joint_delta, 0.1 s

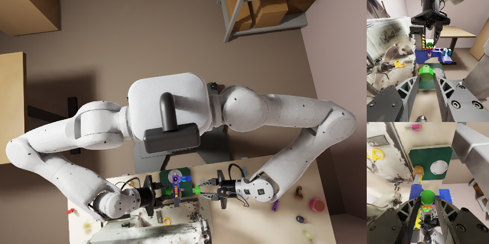R joints -85 -19 61 -133 -154 -33 -47, 249 -69 136, 5 67 -74, -100 7 0, 30. L joints 31 -13 6 -116 -45 -7 -39, 265 66 131, -2 -87 -49, -100 3 0, 30. Camera 113 18 1047, -16 2 -99, 14 99 0

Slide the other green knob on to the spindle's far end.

R500500500500500500500470 L499476500483507516514470
